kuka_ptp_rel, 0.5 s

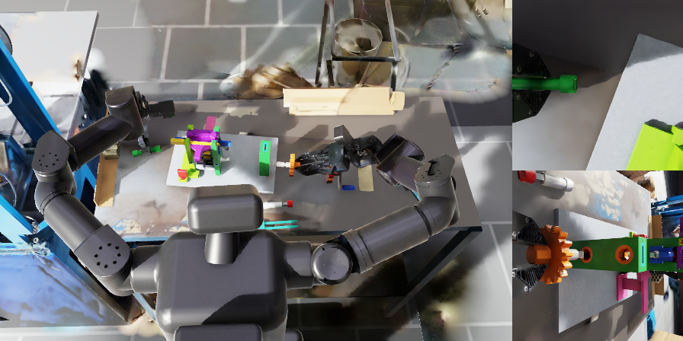R joints 65 -113 -31 -91 -69 -26 51, 434 -219 59, 10 86 -50, 99 -12 0, 22. L joints -94 46 -98 -87 13 53 -73, 535 291 20, 0 -1 -100, -97 -23 1, 14. Camera -323 -65 1276, 52 -1 -85, -2 -100 0

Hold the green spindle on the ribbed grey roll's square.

R: GRIP(8.9)
L: PTP_REL {A1 -11.88, A2 0.98, A3 -1.94, A4 -1.57, A5 -2.05, A6 -1.77, A7 -12.01}
L: GRIP(0.0)
